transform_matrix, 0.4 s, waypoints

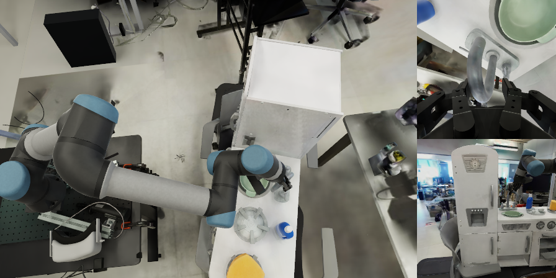R 916 -31 236, 49 4 -87, -35 93 -15, 46. Camera 633 -270 1133, 3 41 -91, 100 -7 0
matrix: -0.798 -0.347 0.492 0.916 -0.376 0.925 0.042 -0.031 -0.470 -0.151 -0.869 0.236; gripper: 0.046

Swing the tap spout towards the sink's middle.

matrix: -0.866 -0.058 0.497 0.915 -0.041 0.998 0.044 -0.011 -0.499 0.017 -0.867 0.241
